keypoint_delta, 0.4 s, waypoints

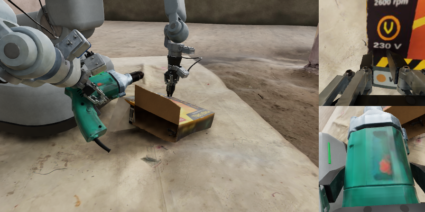R -178 253 685, 22 56 80, 62 55 -56, 88. L 51 426 1093, -10 99 -7, -61 -12 -78, 21. Camera 532, 0 41 91, 100 0 0

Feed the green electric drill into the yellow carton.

R499527499502559465494501486 L500500500503501503497499496
